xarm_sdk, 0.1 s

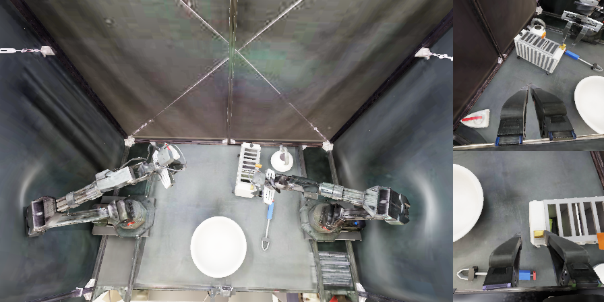R 109 -115 170, 10 64 -76, 99 -16 -1, 34. L 158 186 322, 40 -72 -57, -88 -48 -1, 0. Camera -166 17 1135, 44 0 -90, 2 -100 1
right.set_servo_cartesian([109.4, -114.7, 169.8, -179.3, -40.2, 80.4])
right.set_gripper_position(391)
left.set_servo_cartesian([158.5, 185.9, 321.7, -179.0, -55.5, -62.2])
left.set_gripper_position(0)

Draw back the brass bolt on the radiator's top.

right.set_servo_cartesian([100.4, -115.6, 168.1, -179.3, -40.0, 81.0])
right.set_gripper_position(389)
left.set_servo_cartesian([158.5, 185.9, 321.7, -178.8, -55.4, -62.4])
